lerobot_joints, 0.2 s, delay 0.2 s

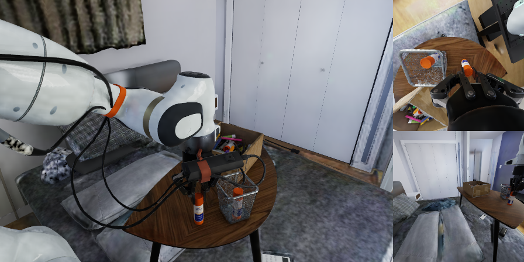R joints -9 -31 6 -151 5 122 -63, 377 -20 91, 0 0 -100, -84 55 0, 28. Camera -59 -337 570, 72 52 -45, 58 -82 -2
{"j1.pos": -9.3, "j2.pos": -30.7, "j3.pos": 5.6, "j4.pos": -151.1, "j5.pos": 4.8, "j6.pos": 122.3, "j7.pos": -63.0, "grip.pos": 32}

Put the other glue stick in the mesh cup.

{"j1.pos": -9.3, "j2.pos": -32.2, "j3.pos": 5.3, "j4.pos": -148.6, "j5.pos": 4.6, "j6.pos": 118.3, "j7.pos": -62.9, "grip.pos": 0}
